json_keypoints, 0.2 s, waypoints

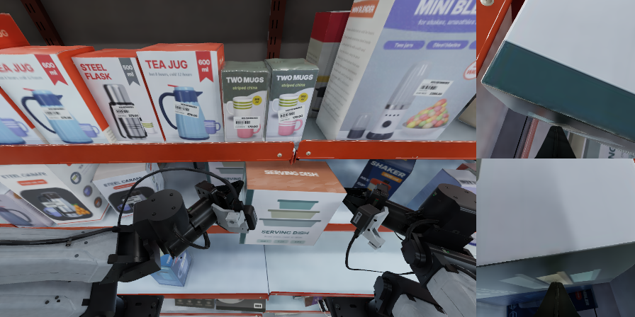R 210 -225 542, 64 77 -4, 25 -16 96, 0. L 206 16 566, 75 -66 -1, -26 -28 -93, 0. Camera -76 12 883, 77 1 -64, 1 -100 -1
{"right": {"points": [133.4, -317.4, 546.1, 207.1, -223.2, 532.2, 212.1, -226.4, 551.3]}, "left": {"points": [115.5, 95.4, 566.8, 203.2, 13.6, 556.3, 208.4, 19.1, 574.8]}}

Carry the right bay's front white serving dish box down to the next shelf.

{"right": {"points": [101.1, -295.1, 563.2, 157.3, -189.3, 552.0, 161.3, -191.2, 571.5]}, "left": {"points": [80.0, 98.9, 575.5, 153.0, 3.5, 566.3, 158.8, 8.3, 584.8]}}
